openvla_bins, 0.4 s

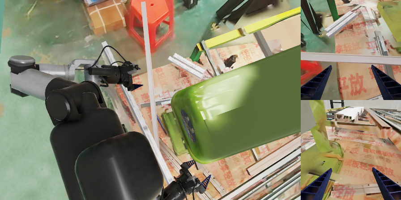R 258 330 968, 79 -49 37, 58 79 -20, 90. L -54 -125 1076, 77 -3 64, 17 97 -16, 90. Camera 1157, 0 -19 -98

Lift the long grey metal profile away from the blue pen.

97 151 125 89 109 90 109 130 73 135 122 117 81 139
